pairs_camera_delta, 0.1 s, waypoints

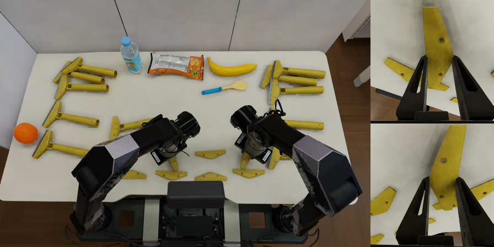R 211 102 841, 2 36 93, 80 56 -23, 29. L -49 109 847, 2 37 93, 83 -53 19, 29. Camera 857, -2 -36 -93

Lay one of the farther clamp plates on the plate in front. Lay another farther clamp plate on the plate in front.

R: position x=+1 y=+2 z=-2 rotation rx=+0.2 ry=-5.4 rz=-13.6 grip=-11 | L: position x=+0 y=+3 z=-4 rotation rx=+0.8 ry=+5.7 rz=+13.9 grip=-11
